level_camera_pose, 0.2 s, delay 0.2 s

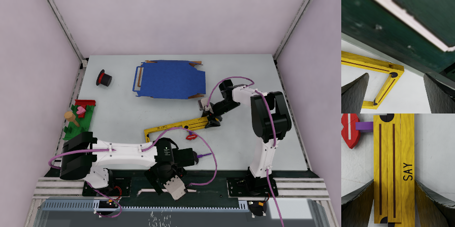R 142 920 472, -76 62 -17, -21 2 98, 55. L -61 871 211, 0 99 -15, -80 -9 -59, 81. Camera 941, -2 87 49, 100 3 0
R535730368424562483479502598055 L485718303500599485420491441081

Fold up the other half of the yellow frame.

R535730368424562483479502598014 L483719300503598481416492446082
